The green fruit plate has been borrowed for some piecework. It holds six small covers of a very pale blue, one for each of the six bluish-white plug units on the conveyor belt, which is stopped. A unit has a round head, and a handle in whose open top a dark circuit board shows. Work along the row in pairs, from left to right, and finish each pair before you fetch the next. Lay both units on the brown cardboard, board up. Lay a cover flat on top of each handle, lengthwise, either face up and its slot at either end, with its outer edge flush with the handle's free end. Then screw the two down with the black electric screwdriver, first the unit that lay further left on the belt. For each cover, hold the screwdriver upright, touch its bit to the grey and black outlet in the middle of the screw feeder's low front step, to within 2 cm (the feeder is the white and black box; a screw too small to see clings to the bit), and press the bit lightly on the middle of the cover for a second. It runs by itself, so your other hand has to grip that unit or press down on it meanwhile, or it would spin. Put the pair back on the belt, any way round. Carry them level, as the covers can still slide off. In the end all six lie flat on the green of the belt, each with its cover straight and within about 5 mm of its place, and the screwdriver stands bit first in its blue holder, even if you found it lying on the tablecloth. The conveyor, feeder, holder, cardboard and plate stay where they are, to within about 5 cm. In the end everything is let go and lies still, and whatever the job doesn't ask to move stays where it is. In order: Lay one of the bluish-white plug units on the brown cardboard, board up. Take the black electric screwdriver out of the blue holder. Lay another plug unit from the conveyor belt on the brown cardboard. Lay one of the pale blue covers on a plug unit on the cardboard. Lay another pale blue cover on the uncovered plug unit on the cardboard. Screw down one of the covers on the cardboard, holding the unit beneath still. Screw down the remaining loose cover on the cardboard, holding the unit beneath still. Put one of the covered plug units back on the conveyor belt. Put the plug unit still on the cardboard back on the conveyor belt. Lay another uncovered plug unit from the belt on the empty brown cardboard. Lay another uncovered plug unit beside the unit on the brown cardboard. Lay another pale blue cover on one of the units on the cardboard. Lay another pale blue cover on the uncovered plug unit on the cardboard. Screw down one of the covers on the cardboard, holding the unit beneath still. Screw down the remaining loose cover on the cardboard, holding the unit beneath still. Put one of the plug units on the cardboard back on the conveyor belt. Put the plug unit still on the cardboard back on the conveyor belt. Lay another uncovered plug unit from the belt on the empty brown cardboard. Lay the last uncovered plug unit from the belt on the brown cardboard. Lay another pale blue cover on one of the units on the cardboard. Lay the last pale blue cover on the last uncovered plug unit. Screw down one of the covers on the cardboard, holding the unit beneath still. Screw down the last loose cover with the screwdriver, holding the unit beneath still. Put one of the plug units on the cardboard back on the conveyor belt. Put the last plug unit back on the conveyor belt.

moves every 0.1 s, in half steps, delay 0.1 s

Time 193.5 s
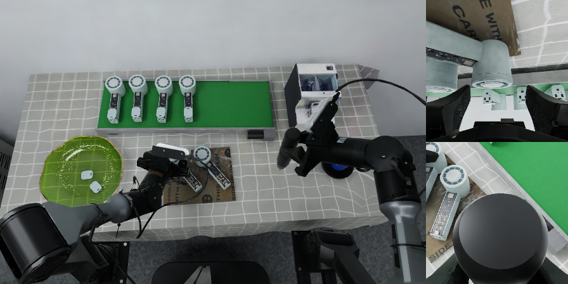C567 R548654316443573538558502582036 L472694325513563576402496520075

L527434517488502463500
L531440523480504451500
L529448523476506449500
L511468515468502454500
L496480506462500460500
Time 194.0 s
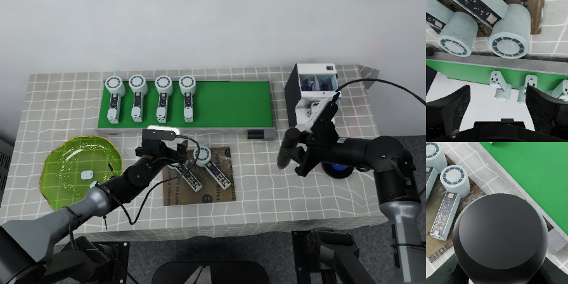C567 R548654316443573538558502582036 L475683330530566569405524518075

L468496490455494470500
L445508481447488479500
L413522468440478493472
L398524459438470499472
L384524448440462505486
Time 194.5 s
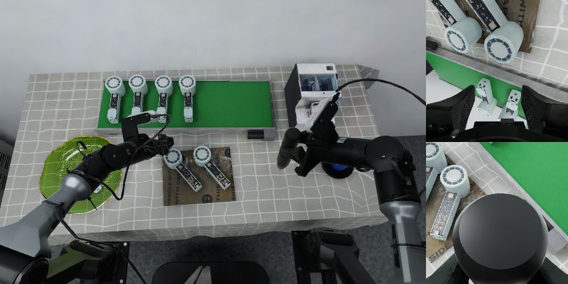C567 R548654316443573538558502582036 L465684328536580548410543497056

L377522442441458511500
L375518438445454515500
L371514434447452520500
L371512428451450522500
L373508424453448522500
